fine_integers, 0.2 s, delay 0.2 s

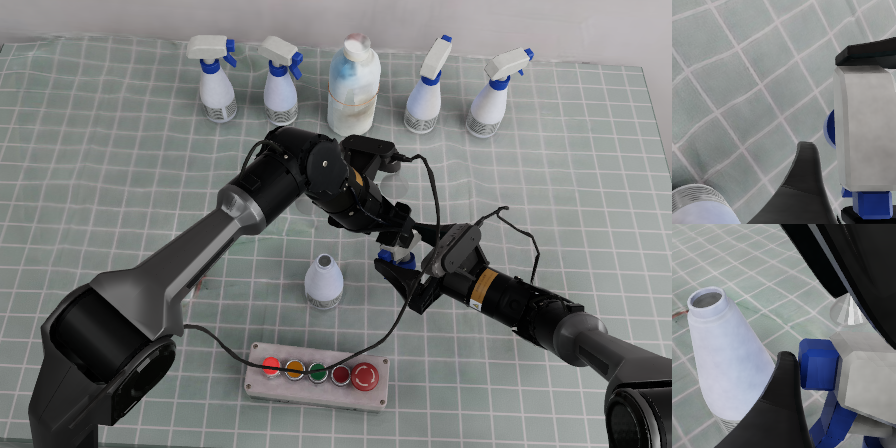R 330 -99 124, 55 78 -30, 77 -61 -18, 74. L 336 -77 164, 3 -52 -86, -49 -75 44, 55. Camera -2 3 861, 44 -2 -90, 2 -100 3
32989,-9882,12401,-19610,-8018,-13052,7415,33613,-7664,16361,25296,-6575,2197,5459

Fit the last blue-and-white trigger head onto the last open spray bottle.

32990,-9883,12399,-19611,-8018,-13052,6318,33667,-8879,14260,24982,-6245,2270,5374
